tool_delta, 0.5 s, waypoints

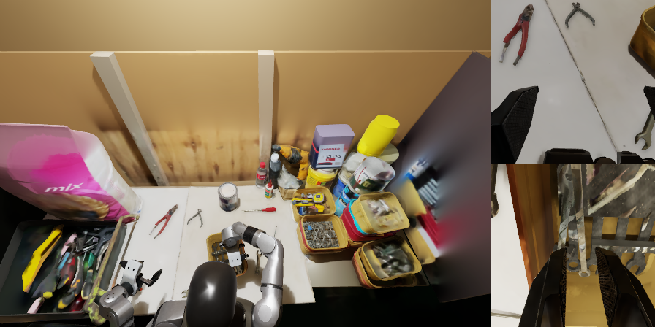R -32 956 311, 7 100 -1, -97 6 -24, 20. L -345 864 221, 30 59 75, 94 -4 -34, 82. Camera 1051, 2 75 66, 100 -2 0

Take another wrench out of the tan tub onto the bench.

R497508511502499496501 L500500500500500500500
